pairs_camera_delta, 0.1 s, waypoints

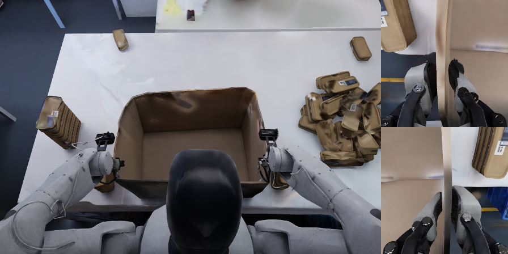R 315 142 1039, 2 14 99, 100 1 -2, 10. L -307 156 1048, 2 14 99, 100 -10 -1, 11. Camera 1351, 0 -44 -90

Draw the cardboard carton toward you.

R: position x=-1 y=+8 z=-1 rotation rx=-0.4 ry=-0.6 rz=-0.2 grip=-10 | L: position x=+2 y=+5 z=+0 rotation rx=+0.1 ry=+0.3 rz=-0.4 grip=-11
